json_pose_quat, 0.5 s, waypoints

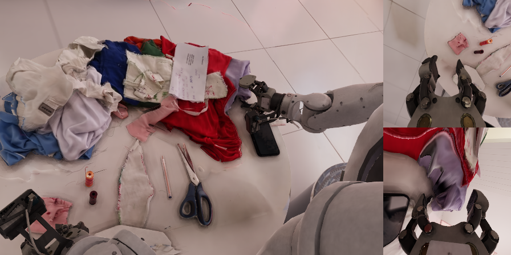R 471 -197 51, 77 40 -49, 43 23 87, 100. L 222 463 168, 52 24 -82, 42 -91 0, 41. Camera 62 462 822, 36 -46 -81, -44 -85 28
{"right": {"position": [0.471, -0.197, 0.051], "rotation": [0.263, 0.446, 0.738, 0.433], "gripper": 0.100}, "left": {"position": [0.222, 0.463, 0.168], "rotation": [0.065, -0.932, -0.207, -0.291], "gripper": 0.041}}

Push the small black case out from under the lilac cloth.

{"right": {"position": [0.470, -0.200, 0.054], "rotation": [0.266, 0.442, 0.738, 0.435]}, "left": {"gripper": 0.042}}
